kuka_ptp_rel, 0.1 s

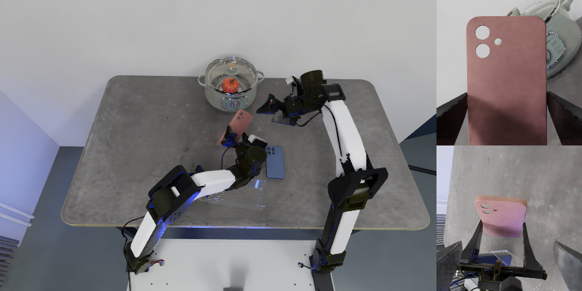R joints 8 113 121 -70 -42 16, 433 -119 259, 20 72 -67, 15 -70 -70, 87. L joints -54 123 78 32 -67 30, 428 -21 171, 97 22 -13, 9 -75 -65, 74. Camera -89 50 925, 52 0 -86, 0 -100 1

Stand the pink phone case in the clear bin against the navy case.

R: PTP_REL {A1 0.31, A2 0.22, A3 0.49, A4 -0.04, A5 0.12, A6 0.31}
R: GRIP(88.2)
L: PTP_REL {A1 -0.43, A2 0.76, A3 -0.02, A4 3.22, A5 -0.20, A6 2.67}
L: GRIP(32.9)
